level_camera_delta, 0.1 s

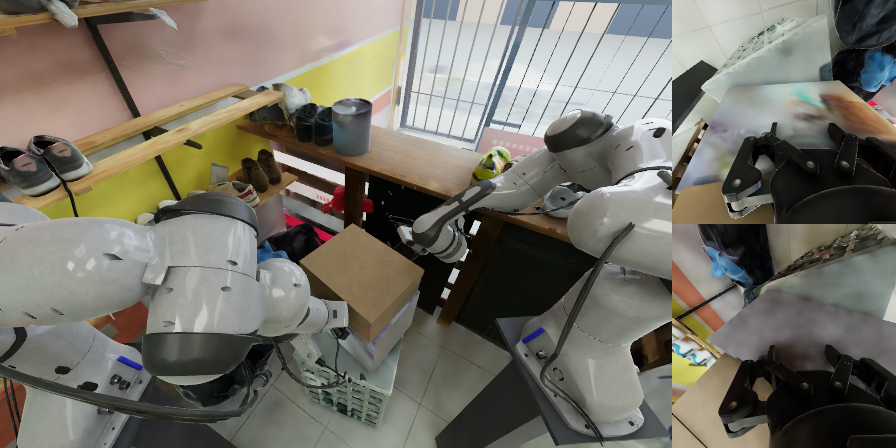R 141 858 643, -66 74 -12, 63 46 -63, 88. L -27 860 461, 24 88 41, -70 -14 70, 88. Camera 624, -2 69 73, 100 2 0

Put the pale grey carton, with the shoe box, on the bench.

R482486480496497504499 L520478520503501495501
